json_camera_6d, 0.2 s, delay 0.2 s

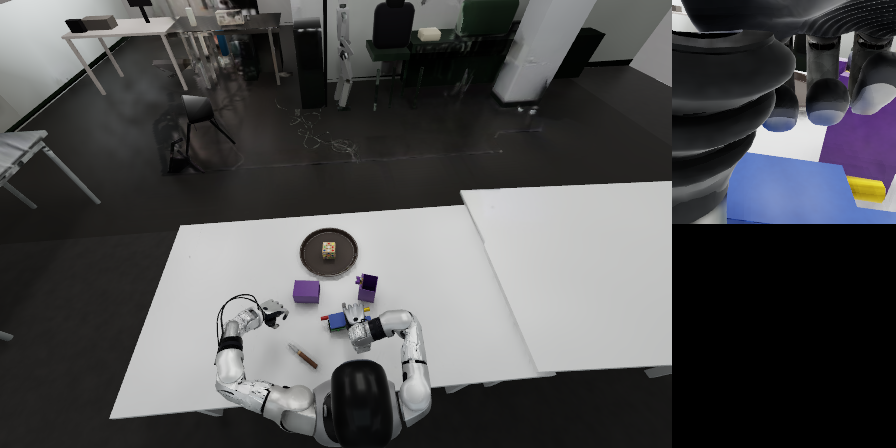R 49 346 1001, -3 48 88, 21 86 -47, 76, tips -15 -58 134, -15 -151 127, 4 -79 86, 19 -84 84, 33 -87 74. L -197 349 969, 13 77 63, 55 -59 60, 22, tips -11 78 134, -13 114 133, -1 79 85, 14 83 83, 28 83 77. Camera 1062, -2 -64 -77
{"right": {"position": [0.049, 0.346, 1.001], "rotation": [0.978, -0.169, 0.120, 0.206, 0.861, -0.465], "gripper": 0.076, "thumb": [-0.015, -0.058, 0.134], "index": [-0.015, -0.151, 0.127], "middle": [0.004, -0.079, 0.086], "ring": [0.019, -0.084, 0.084], "little": [0.033, -0.087, 0.074]}, "left": {"position": [-0.197, 0.349, 0.969], "rotation": [-0.826, -0.265, 0.497, 0.548, -0.586, 0.597], "gripper": 0.022, "thumb": [-0.011, 0.078, 0.134], "index": [-0.013, 0.114, 0.133], "middle": [-0.001, 0.079, 0.085], "ring": [0.014, 0.083, 0.083], "little": [0.028, 0.083, 0.077]}}

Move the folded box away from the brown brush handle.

{"right": {"position": [0.048, 0.349, 1.002], "rotation": [0.979, -0.165, 0.124, 0.204, 0.856, -0.475], "gripper": 0.080, "thumb": [-0.014, -0.058, 0.135], "index": [-0.015, -0.151, 0.127], "middle": [0.004, -0.079, 0.086], "ring": [0.019, -0.084, 0.084], "little": [0.033, -0.087, 0.074]}, "left": {"position": [-0.197, 0.346, 0.968], "rotation": [-0.824, -0.263, 0.502, 0.547, -0.598, 0.586], "gripper": 0.027, "thumb": [-0.011, 0.079, 0.134], "index": [-0.013, 0.113, 0.133], "middle": [-0.001, 0.079, 0.085], "ring": [0.014, 0.083, 0.083], "little": [0.028, 0.083, 0.077]}}
